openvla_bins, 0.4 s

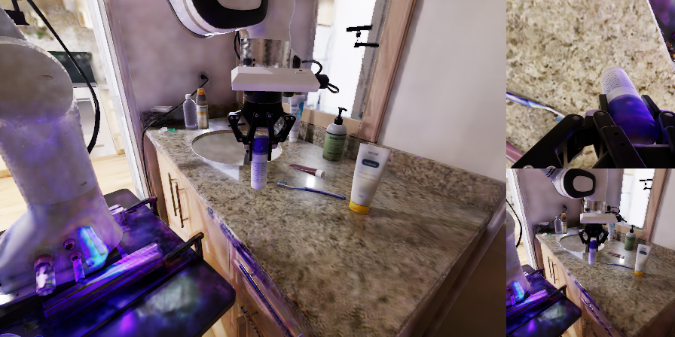R 15 -30 484, -3 90 44, -100 1 -9, 37. Camera 325, 2 -89 -45

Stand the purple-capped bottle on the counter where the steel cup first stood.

128 128 128 128 129 129 1
